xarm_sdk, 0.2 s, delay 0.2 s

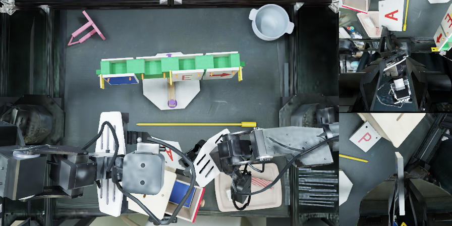R -87 -35 274, -27 57 -78, -51 60 62, 7. L -57 29 414, -2 -61 -79, 100 0 -3, 35. Camera 4 -9 862, 4 1 -100, 0 -100 -1
right.set_servo_cartesian([-87.5, -35.2, 274.4, 141.7, 7.1, -145.4])
right.set_gripper_position(95)
left.set_servo_cartesian([-56.9, 28.5, 413.6, -178.2, 37.9, 90.9])
left.set_gripper_position(486)

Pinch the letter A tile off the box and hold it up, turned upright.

right.set_servo_cartesian([-70.8, -30.5, 305.5, 148.6, 33.3, -128.1])
right.set_gripper_position(0)
left.set_servo_cartesian([-55.7, 26.3, 409.5, -178.3, 37.3, 91.0])
left.set_gripper_position(474)
